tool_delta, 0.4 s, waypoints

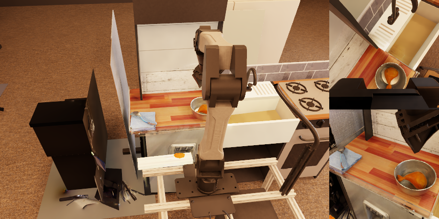R 155 574 785, 28 88 38, 66 11 -74, 30. Camera 711, 0 66 75, 100 0 0

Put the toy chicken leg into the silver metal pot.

done
